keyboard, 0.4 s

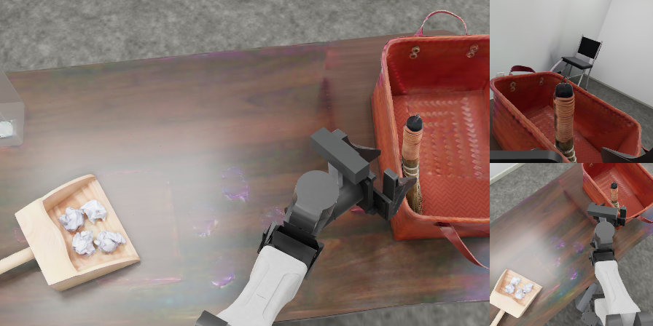R 234 855 353, 79 4 61, 59 -30 -75, 74. Camera 1050, 0 92 39, 100 0 0

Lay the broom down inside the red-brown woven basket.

> d26 r1 w22 x1
